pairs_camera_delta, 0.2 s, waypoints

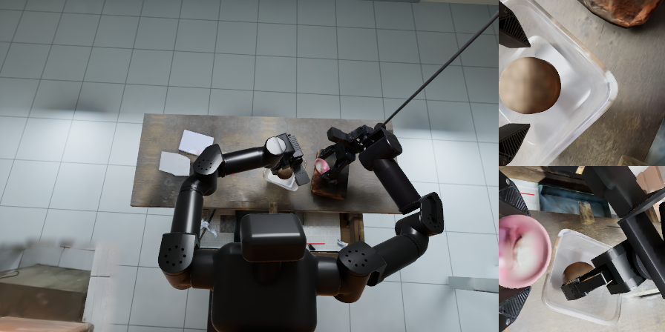R 294 12 1234, -53 49 69, 3 -81 59, 82. L 161 15 1342, -1 31 95, -93 35 -12, 88. Camera 1312, 1 -32 -95

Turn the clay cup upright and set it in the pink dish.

R: position x=+0 y=+0 z=+0 rotation rx=+0.1 ry=+0.0 rz=+0.0 grip=-16 | L: position x=+1 y=+6 z=+8 rotation rx=-0.3 ry=+0.1 rz=+0.0 grip=-1
